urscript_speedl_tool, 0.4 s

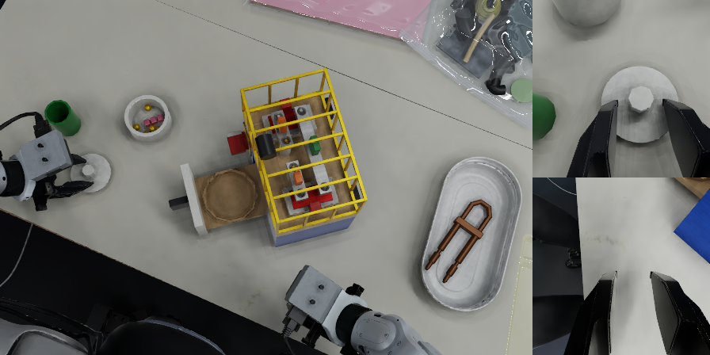R 43 878 65, -57 74 34, 52 0 86, 24. L -270 919 250, 65 71 26, 37 0 -93, 33. Camera 940, 0 97 26, 100 0 0

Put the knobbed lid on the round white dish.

speedl(in_tool([0.000, 0.000, 0.000, 0.00, 0.00, 0.00]), a=5) # right
rq_move(175) # right
speedl(in_tool([0.000, 0.000, 0.000, 0.01, 0.02, 0.00]), a=5) # left
rq_move(255) # left
